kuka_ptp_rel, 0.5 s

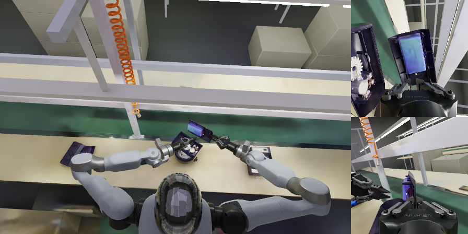R joints -129 -17 53 104 94 25 -32, 483 -192 275, 55 82 -18, 78 -58 -23, 5. L joints 9 -38 59 -121 -156 -17 -3, 454 -100 273, 54 -80 -25, 17 -18 97, 14. Camera -87 14 1412, 52 1 -86, 5 -100 2

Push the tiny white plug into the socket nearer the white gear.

R: PTP_REL {A1 -1.45, A2 -1.58, A3 0.95, A4 -0.14, A5 1.45, A6 0.39, A7 0.60}
R: GRIP(0.0)
L: PTP_REL {A1 9.82, A2 -5.09, A3 -9.10, A4 1.68, A5 -3.01, A6 -3.92, A7 0.21}
L: GRIP(12.8)
